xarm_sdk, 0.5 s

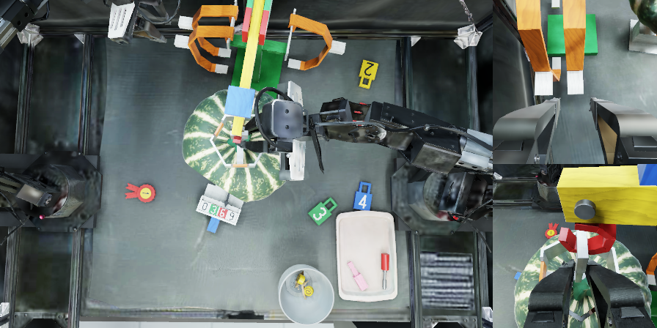R 92 8 305, -2 87 -50, 100 2 -1, 8. L 345 178 192, -11 -52 -84, -98 20 1, 32. Camera 0 -2 853, 9 0 -100, 1 -100 0
right.set_servo_cartesian([92.0, 7.7, 304.6, -179.1, -59.9, 90.3])
right.set_gripper_position(107)
left.set_servo_cartesian([344.6, 177.6, 192.1, 179.4, -32.5, -101.0])
left.set_gripper_position(434)

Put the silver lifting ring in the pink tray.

right.set_servo_cartesian([88.6, 9.1, 314.5, -166.2, -60.1, 77.2])
right.set_gripper_position(0)
left.set_servo_cartesian([344.6, 177.6, 191.9, 179.4, -32.5, -101.0])
left.set_gripper_position(442)
